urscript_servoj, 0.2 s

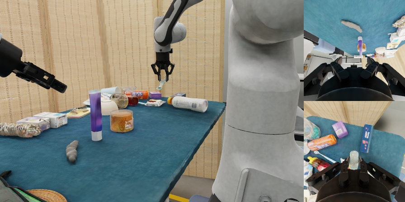R joints 4 17 -25 -125 -7 147 16, 544 -476 147, 6 -21 -98, -96 -26 0, 31. L joints 15 22 10 -113 -41 89 -76, 475 293 193, -23 -79 -56, 96 -28 0, 85. Camera -22 675 270, 48 -86 -20, -87 -49 0
servoj([0.0732, 0.2895, -0.4326, -2.1887, -0.1149, 2.5743, 0.2749]) # right
rq_move(163) # right
servoj([0.2696, 0.3841, 0.1727, -1.9691, -0.7238, 1.5495, -1.3224]) # left
rq_move(0) # left

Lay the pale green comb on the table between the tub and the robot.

servoj([0.1847, 0.0674, -0.4033, -2.4491, -0.1688, 2.5705, 0.4823]) # right
rq_move(202) # right
